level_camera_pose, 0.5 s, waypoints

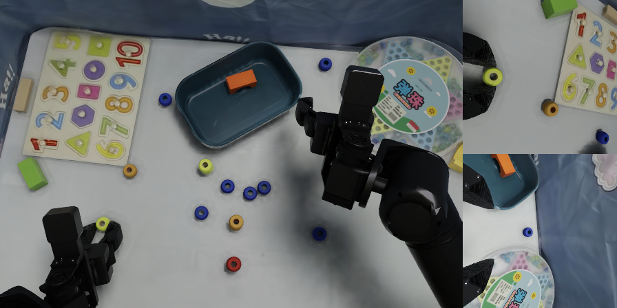R 186 746 292, 12 72 68, 98 0 -18, 73. L -257 865 76, -7 83 55, 99 0 12, 27. Camera 878, 0 97 25, 100 0 0
R547686323512572568598500482073 L436716269493583555599500512027

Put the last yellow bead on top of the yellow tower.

R547686323513572568598500482073 L439706270493583556599500512017
